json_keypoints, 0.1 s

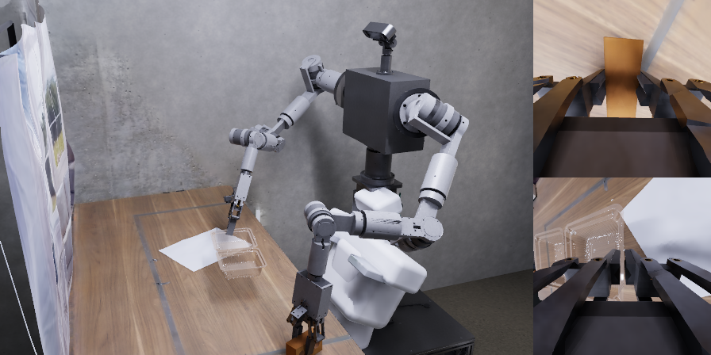R 575 68 112, 40 37 -84, -11 -89 -44, 6. L 542 639 36, 12 -4 -99, 37 -93 8, 34. Camera 1020 1681 923, -32 -88 -34, -94 34 0
{"right": {"points": [526.4, 23.3, 212.6, 575.9, 79.0, 117.7, 573.1, 56.3, 106.3]}, "left": {"points": [528.1, 644.2, 154.6, 552.1, 613.8, 37.8, 532.2, 664.0, 33.3]}}

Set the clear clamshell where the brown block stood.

{"right": {"points": [535.9, 52.6, 215.5, 577.0, 115.6, 121.1, 577.4, 93.2, 109.7]}, "left": {"points": [528.1, 644.2, 154.6, 551.1, 616.2, 37.6, 533.2, 661.5, 33.5]}}
